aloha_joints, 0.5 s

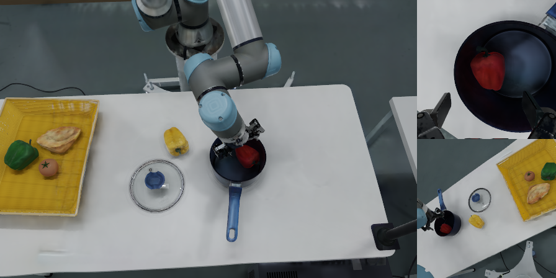R joints 139 -111 -98 -63 108 -8, 422 405 126, -26 17 -95, 79 -53 -31, 88. Camera 827 512 1011, -39 -21 -90, -47 88 -1
[2.427, -1.938, -1.718, -1.104, 1.877, -0.135, 1.00]

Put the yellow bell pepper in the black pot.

[2.345, -1.865, -1.846, -1.035, 1.753, -0.221, 1.00]
